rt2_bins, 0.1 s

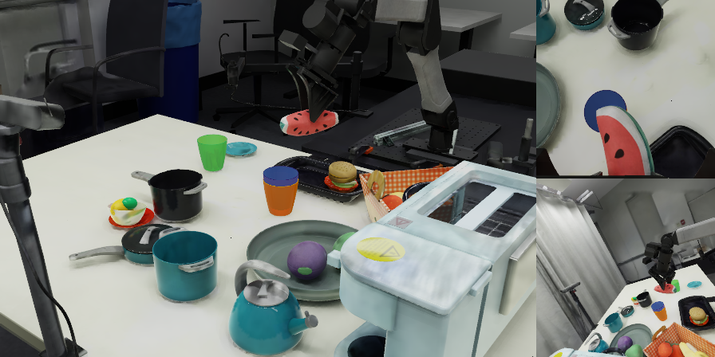R 478 -118 207, 51 -28 -81, -56 -82 -7, 44. Camera 1520 576 614, -72 -56 -41, -62 79 0

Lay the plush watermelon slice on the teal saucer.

0 123 106 125 126 129 122 150
